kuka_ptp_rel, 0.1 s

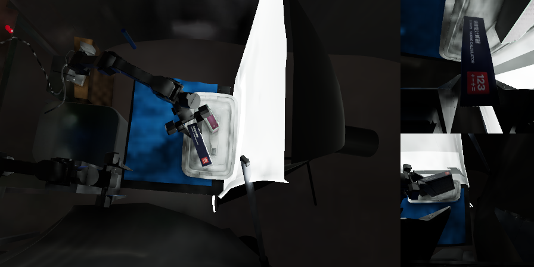R joints -1 69 73 -45 1 0, 346 -259 278, 77 -3 -64, -3 -100 0, 86. L joints -20 138 131 -39 24 -149, 560 -34 147, 44 -61 -66, 85 51 10, 35. Camera 609 -286 1408, -2 20 -98, 99 11 0

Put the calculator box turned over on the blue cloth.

L: PTP_REL {A1 -0.07, A2 -0.29, A3 0.70, A4 -0.90, A5 -0.05, A6 -0.05}
L: GRIP(0.0)
